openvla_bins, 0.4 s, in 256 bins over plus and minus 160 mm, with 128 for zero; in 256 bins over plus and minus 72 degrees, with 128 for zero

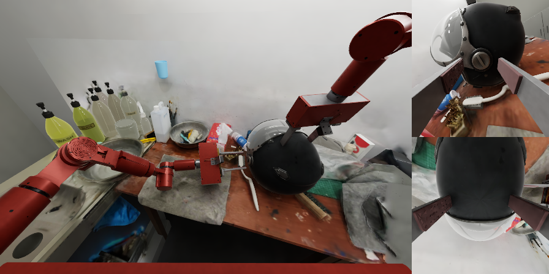R 310 10 473, -2 62 79, -99 11 -11, 94. L 144 96 572, 100 -7 7, 9 92 -38, 56. Base. Head 0 38. Camera 540, 0 -80 -61

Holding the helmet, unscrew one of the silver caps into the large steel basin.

128 129 128 128 128 128 255 128 128 128 128 128 128 145 128 128 128 128 128
